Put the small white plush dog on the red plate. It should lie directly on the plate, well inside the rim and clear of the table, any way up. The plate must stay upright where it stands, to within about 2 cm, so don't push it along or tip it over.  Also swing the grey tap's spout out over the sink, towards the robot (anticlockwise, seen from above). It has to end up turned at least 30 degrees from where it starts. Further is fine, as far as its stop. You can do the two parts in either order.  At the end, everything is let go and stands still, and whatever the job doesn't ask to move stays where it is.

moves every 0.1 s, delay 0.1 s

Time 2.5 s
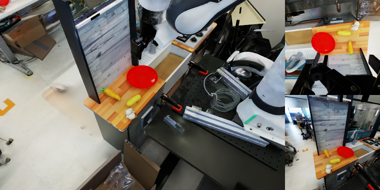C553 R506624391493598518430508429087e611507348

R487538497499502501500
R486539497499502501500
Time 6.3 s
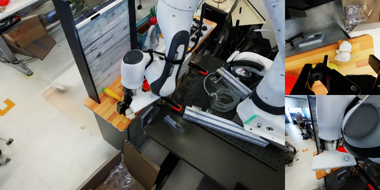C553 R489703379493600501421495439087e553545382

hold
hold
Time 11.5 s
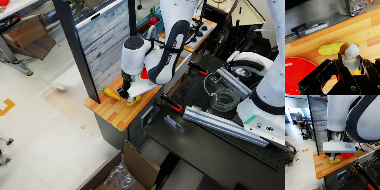C553 R487699398490599504416494446033e558543389

R521493526498501496490
R518493526498501497490
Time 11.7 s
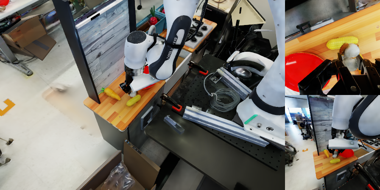C553 R490698405491600504415495447033e560543392

R517493528498501497490
R517493535498501497490
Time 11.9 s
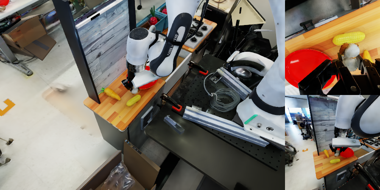C553 R492698410491600504415495448033e561543394

R513493528499501497490
R512493530499501497490
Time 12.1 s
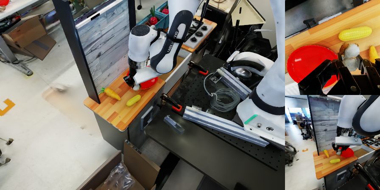C553 R494698416492600505414495449033e563543397

R512495532498501497490
R513495537498501497490
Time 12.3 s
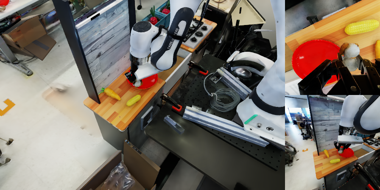C553 R496698421492600505413496450033e565543399

R510496528498501498490
R510502529497501498490
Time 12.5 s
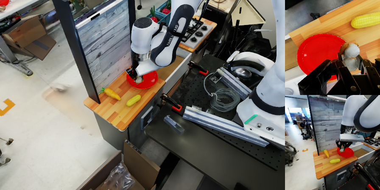C553 R497697427493600506413496451033e567543401

R510507530497501498490
R509510532497502498490
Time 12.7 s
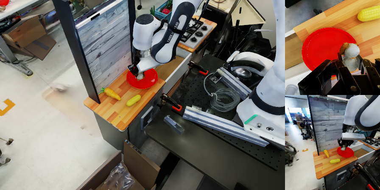C553 R499697432493600507412497452033e568543403

R507520529497501498490
R506527523497500498490
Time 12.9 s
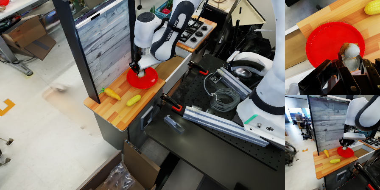C553 R501698438493600507411497454033e569545405

R504531517497500498490
R502524510497499499490
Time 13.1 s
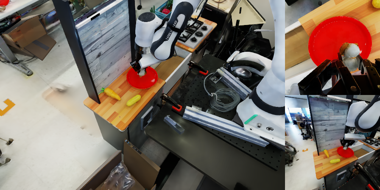C553 R502702441493600506411497454033e569548408

R499521506
R498518504
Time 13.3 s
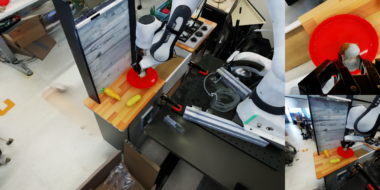C553 R502706443494600506411497455033e568552409

R498516503
R498515502
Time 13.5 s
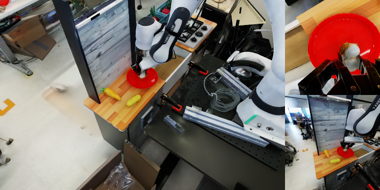C553 R502708443494600505411497455033e568554410

R498513502
R498510502
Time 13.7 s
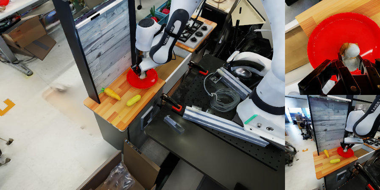C553 R503710444495600505411497455033e567556411

R498509502
R498509501
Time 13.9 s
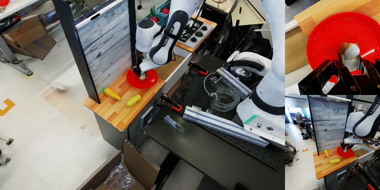C553 R503712444494600505411497455033e567557411

R498509501
R498508500
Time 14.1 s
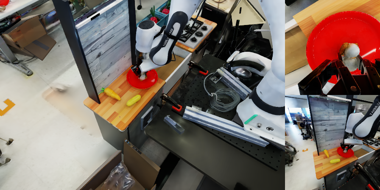C553 R503713444494600505411497455033e567558412

R498506500
R497503500
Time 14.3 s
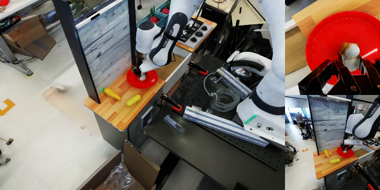C553 R503714444494600505411497455033e566559412

R498501500
R498500500
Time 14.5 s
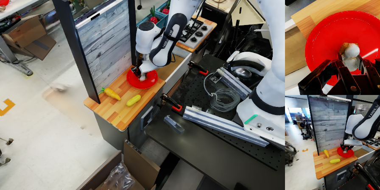C553 R502715444494600505411497455033e566559412

hold
hold
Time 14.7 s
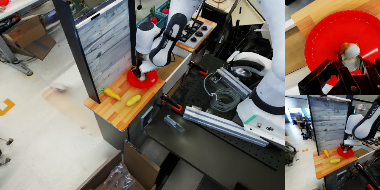C553 R502715445494600505411497455033e566560412

hold
hold
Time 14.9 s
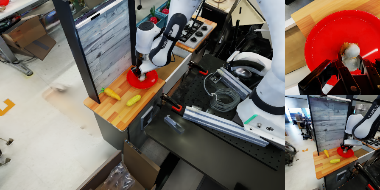C553 R502715445494600504411497454033e566560412

hold
hold
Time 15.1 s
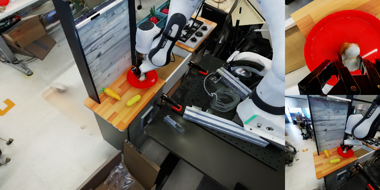C553 R502715444494600504412497454033e566560412

hold
hold
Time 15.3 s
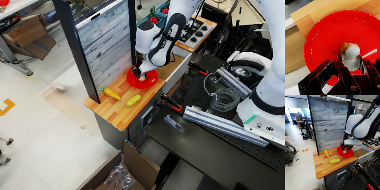C553 R502715444494600504412496453033e566560412

R500500500500500500540
R500500500500500500540
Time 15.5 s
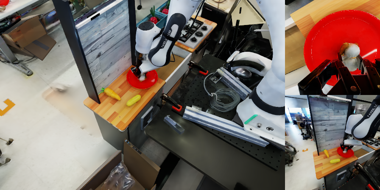C553 R502715444494600504412496453033e566560412

R500500500500500500540
R500500500500500500534
